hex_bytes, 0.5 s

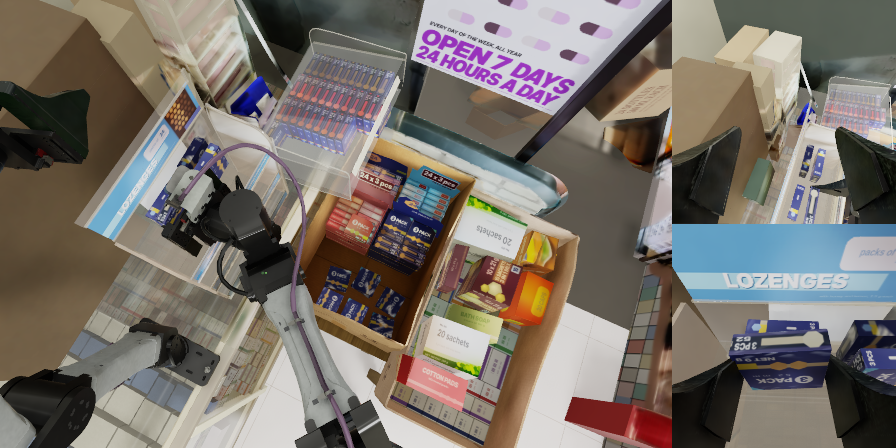R -270 626 227, -91 11 40, 41 2 91, 71. L -322 353 260, 10 8 99, 100 0 -10, 87. Camera 1228, 0 95 30, 100 0 0

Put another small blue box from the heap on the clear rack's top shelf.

74C7F580C8097968473A3800800800800800800000
